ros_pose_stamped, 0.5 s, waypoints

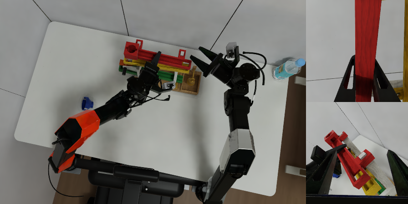R 492 -125 297, 44 90 -2, 73 -37 -57, 71. L 475 11 263, 97 -23 -3, -1 10 -99, 19. Camera 163 -35 1047, 17 3 -98, 21 -98 1
right_pose: {position: {x: 0.4918, y: -0.1251, z: 0.2970}, orientation: {x: -0.692, y: -0.179, z: -0.455, w: 0.530}}
right_gripper: {position: 0.0712}
left_pose: {position: {x: 0.4746, y: 0.0106, z: 0.2630}, orientation: {x: -0.416, y: 0.586, z: -0.525, w: 0.457}}
left_gripper: {position: 0.0189}

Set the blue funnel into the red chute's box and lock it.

right_pose: {position: {x: 0.4916, y: -0.1250, z: 0.2971}, orientation: {x: -0.692, y: -0.180, z: -0.456, w: 0.531}}
right_gripper: {position: 0.0721}
left_pose: {position: {x: 0.4742, y: 0.0097, z: 0.2594}, orientation: {x: -0.416, y: 0.588, z: -0.522, w: 0.457}}
left_gripper: {position: 0.0443}
